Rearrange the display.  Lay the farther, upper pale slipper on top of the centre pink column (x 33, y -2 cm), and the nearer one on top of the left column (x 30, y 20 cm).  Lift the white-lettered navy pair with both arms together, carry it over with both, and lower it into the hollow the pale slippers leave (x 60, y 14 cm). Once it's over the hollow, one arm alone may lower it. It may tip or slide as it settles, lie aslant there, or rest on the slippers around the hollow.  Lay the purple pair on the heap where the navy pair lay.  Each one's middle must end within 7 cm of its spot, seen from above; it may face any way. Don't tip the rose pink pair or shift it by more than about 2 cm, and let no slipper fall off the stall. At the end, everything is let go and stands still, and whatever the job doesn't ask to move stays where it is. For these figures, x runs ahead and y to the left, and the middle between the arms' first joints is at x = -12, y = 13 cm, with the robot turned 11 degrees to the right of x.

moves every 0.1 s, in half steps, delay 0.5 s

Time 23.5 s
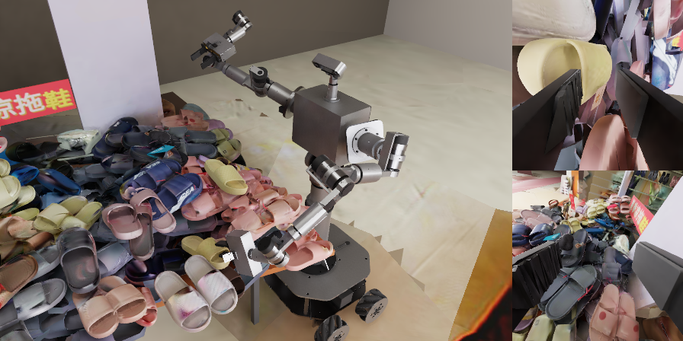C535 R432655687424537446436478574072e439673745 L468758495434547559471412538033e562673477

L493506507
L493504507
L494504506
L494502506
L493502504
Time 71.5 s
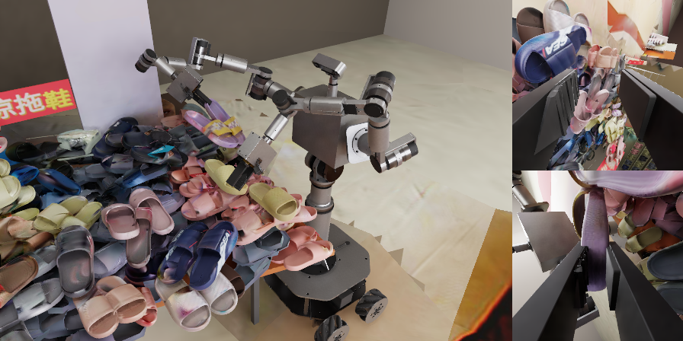C535 R450681628573567488436574519014e432656691 L481691498441565453462426444040e584619499

R500480478492530496490e499514553
R499484477491532494490
R499482477491532494490
R500482478494532494490
R501482480493528497490
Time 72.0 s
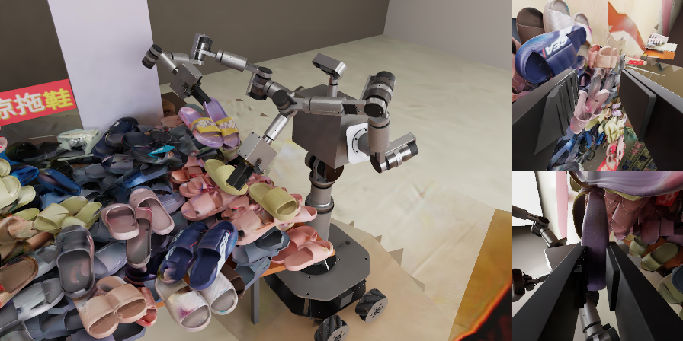C535 R450675621568561460448579532014e431656707 L481691498441565453462426444040e584619499

R501484483493526497490
R500488486495520496490
R501490490496512498490
R499494496498506501490
hold
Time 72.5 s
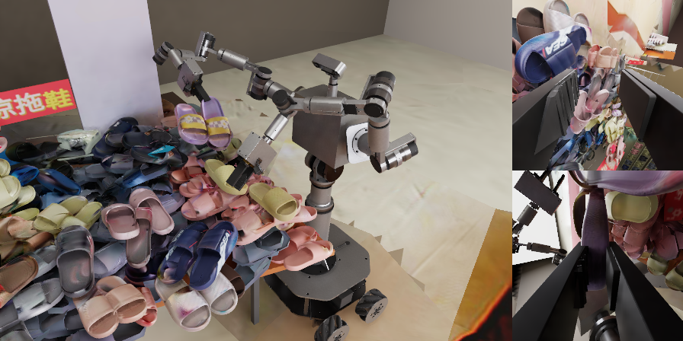C535 R450671614555554436464584540014e434657722 L481691498441565453462426444040e584619499

hold
hold
hold
R494508492500504500490e499500498
R481528472504514499490e497500492
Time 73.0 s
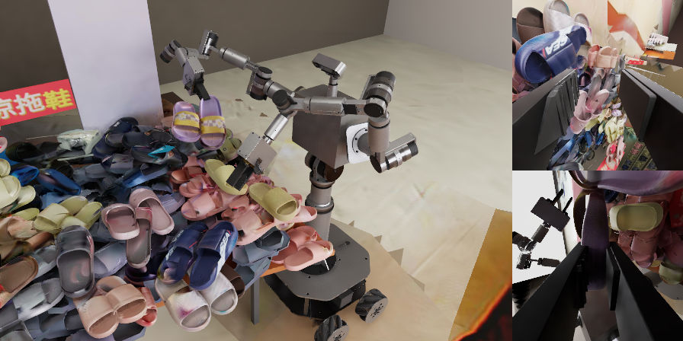C535 R451668611547551428472586542014e436656728 L481691498441565453462426444040e584619499

R467556450512524500490e494498480
R456576433516534499490e490498471
R449584423514540500490e490498466
R450588420509538503490e489498462
R457584423503536505490e491498461
R467572428497532507490e492496459
R480556437493526507490e494496461
